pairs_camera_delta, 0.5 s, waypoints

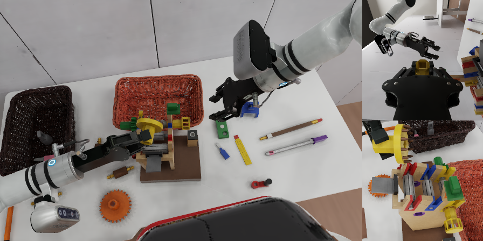R 81 -31 570, -53 34 77, 6 -90 44, 41. L -73 37 494, 93 -36 12, 4 41 91, 24. Camera 792, 0 -45 -89

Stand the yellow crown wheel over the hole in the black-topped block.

R: position x=+0 y=+0 z=+0 grip=-1 | L: position x=+3 y=+8 z=-10 rotation rx=+16.3 ry=+7.5 rz=+0.1 grip=-24
